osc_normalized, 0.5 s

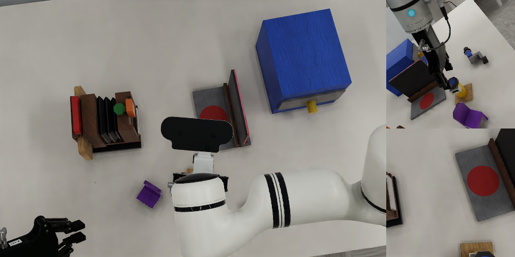R 296 -8 87, 25 -5 -97, -21 -98 -1, 53. L 232 205 131, 26 -79 -56, -80 15 -58, 16. Camera 168 24 921, 26 -4 -97, -14 -99 0

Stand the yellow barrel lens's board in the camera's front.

[0.041, -0.005, -0.146, 0.001, -0.003, 0.003, -0.66, 0.000, 0.000, 0.000, 0.000, 0.000, 0.000, 0.48]
